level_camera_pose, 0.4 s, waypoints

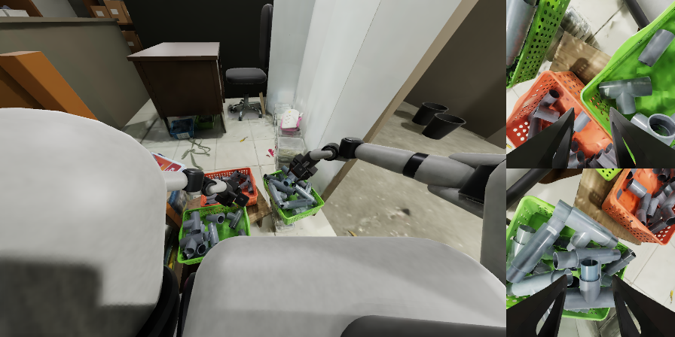R 188 490 421, -42 91 0, -68 -31 67, 50. L -66 556 333, 40 91 10, -52 31 -80, 39. Base. Camera 700, 1 72 69, 100 -1 0
R547622355458591500432469567050 L484639333540591510448531420039 B500500500

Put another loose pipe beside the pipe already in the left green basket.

R547622355458591500432469567052 L481641352537591518485525404040
